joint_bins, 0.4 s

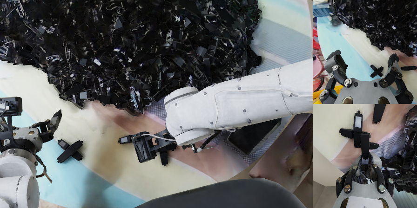R joints 23 -68 -42 -108 -7 -8 53, 335 -94 48, 4 2 -100, 100 7 4, 18. L joints 88 -58 -81 -126 62 16 -56, 456 242 142, 79 -13 -59, -16 -99 0, 120. Camera 188 7 968, 25 -7 -97, -26 -97 0

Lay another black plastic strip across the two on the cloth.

118 132 137 135 146 145 142 0 128 128 128 128 128 128 128 255
